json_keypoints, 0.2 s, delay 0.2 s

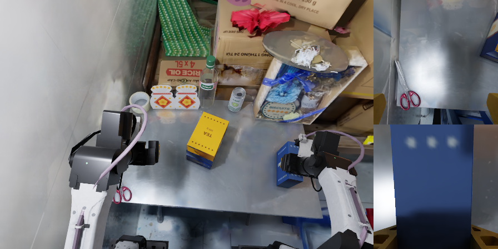R 308 -324 107, 32 -5 -95, -17 -99 0, 48. L 278 222 287, 47 3 -88, 2 -100 -2, 93. Camera 53 52 866, 47 3 -88, 5 -100 -1
{"right": {"points": [270.3, -318.3, 220.6, 313.8, -290.5, 107.0, 302.5, -358.0, 106.8]}, "left": {"points": [221.5, 218.4, 393.0, 278.9, 164.9, 286.0, 276.5, 278.2, 288.1]}}

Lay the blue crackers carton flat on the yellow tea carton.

{"right": {"points": [270.6, -317.2, 294.5, 314.6, -291.2, 182.2, 305.1, -347.9, 180.1]}, "left": {"points": [221.5, 218.4, 392.8, 278.8, 164.6, 285.7, 276.5, 278.3, 287.9]}}
